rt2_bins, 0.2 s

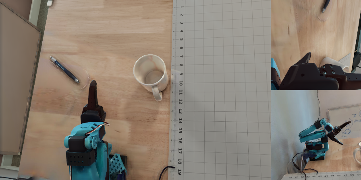R 132 6 75, 58 3 -81, 81 -8 58, 115. Camera 7 -250 742, 25 25 -94, 9 -97 -23

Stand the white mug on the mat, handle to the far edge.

0 130 125 130 122 134 133 14
